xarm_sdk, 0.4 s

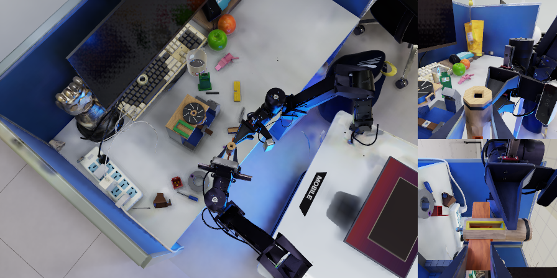R 356 20 172, 28 96 0, 1 -1 100, 23. L 352 60 208, 26 -97 -1, -96 -26 3, 26. Camera 269 337 1332, 14 -23 -96, -86 -50 0
right.set_servo_cartesian([356.2, 19.7, 171.8, 89.8, -0.6, 163.8])
right.set_gripper_position(225)
left.set_servo_cartesian([352.2, 59.5, 207.6, 107.9, -88.3, -2.8])
left.set_gripper_position(250)

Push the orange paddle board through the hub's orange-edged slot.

right.set_servo_cartesian([355.0, 21.3, 171.7, 89.8, -0.6, 164.1])
right.set_gripper_position(429)
left.set_servo_cartesian([351.3, 59.5, 207.8, 108.4, -88.5, -3.7])
left.set_gripper_position(117)
